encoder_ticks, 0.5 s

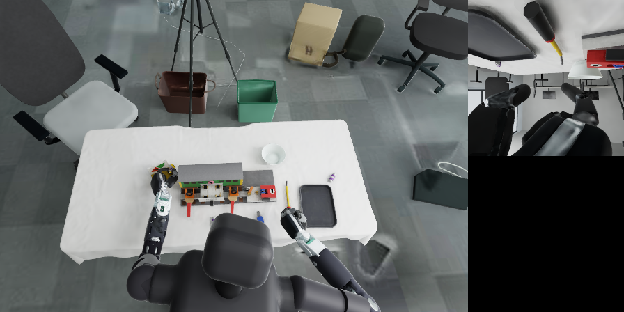R joints 2 -64 20 -127 118 -11 16, 314 -251 100, 86 -20 -47, 22 97 0, 40, tips 17 11 127, 21 79 147, 6 39 86, -11 34 83, -29 33 81. L joints -25 8 7 -76 -17 29 13, 481 305 59, 81 -19 -55, 25 97 3, 17, tips -35 14 128, -32 64 144, -11 34 85, 6 36 82, 22 39 80. Camera -10 -12 1197, 46 2 -89, 7 -100 2
2074,1316,2271,608,3388,1928,2228,40,17,11,127,21,79,147,6,39,86,-11,34,83,-29,33,81,1761,2141,2123,1186,1857,2383,2201,17,-35,14,128,-32,64,144,-11,34,85,6,36,82,22,39,80

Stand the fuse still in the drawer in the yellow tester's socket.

2074,1316,2271,608,3388,1928,2228,45,17,11,127,21,79,147,6,39,86,-11,34,83,-29,33,81,1758,2138,2123,1201,1854,2369,2207,0,-35,13,128,-32,65,144,-11,34,85,6,36,82,22,39,80
